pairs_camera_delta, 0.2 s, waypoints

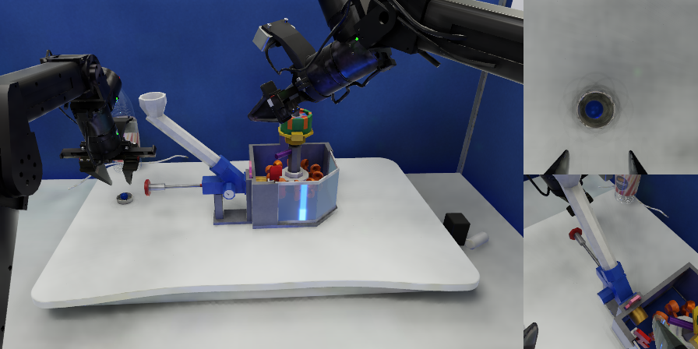R 10 -102 623, -69 30 66, 54 -40 74, 72. L -284 12 819, 0 67 74, 100 -1 0, 39. Camera 465, 0 -88 -48

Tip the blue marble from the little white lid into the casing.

R: position x=+0 y=+0 z=+0 rotation rx=+0.0 ry=+0.0 rz=-0.1 grip=+1 | L: position x=-4 y=-1 z=+3 rotation rx=+0.6 ry=-1.0 rz=+0.2 grip=+1
